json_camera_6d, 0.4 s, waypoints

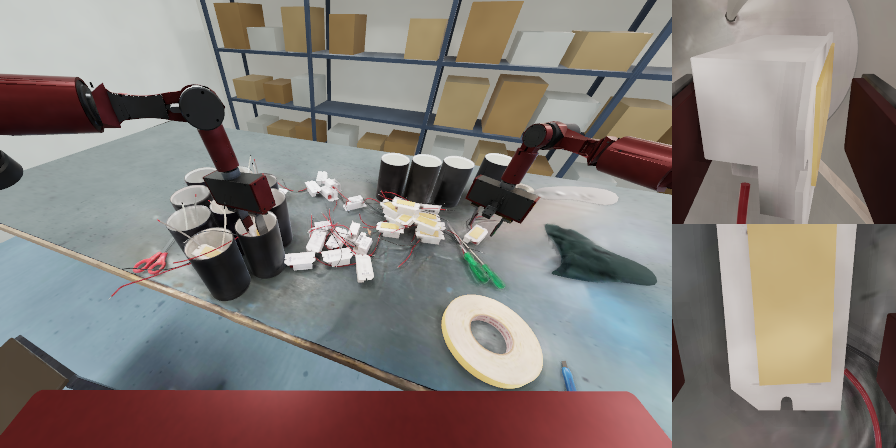R 474 8 738, -6 78 63, -65 -51 56, 62. L -204 11 584, 15 79 59, 87 18 -46, 40. Base. Head 0 42. Camera 548, 1 -74 -67
{"right": {"position": [0.474, 0.008, 0.738], "rotation": [-0.755, 0.375, -0.537, -0.653, -0.505, 0.565], "gripper": 0.062}, "left": {"position": [-0.204, 0.011, 0.584], "rotation": [0.472, -0.584, 0.660, 0.869, 0.183, -0.459], "gripper": 0.040}, "base": [0.000, 0.000, 0.000], "head": [0.000, 0.733]}

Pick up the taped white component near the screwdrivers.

{"right": {"position": [0.474, 0.009, 0.739], "rotation": [-0.755, 0.375, -0.538, -0.653, -0.506, 0.564], "gripper": 0.062}, "left": {"position": [-0.215, -0.037, 0.549], "rotation": [0.465, -0.584, 0.666, 0.873, 0.179, -0.453], "gripper": 0.039}, "base": [0.000, 0.000, 0.000], "head": [0.000, 0.731]}
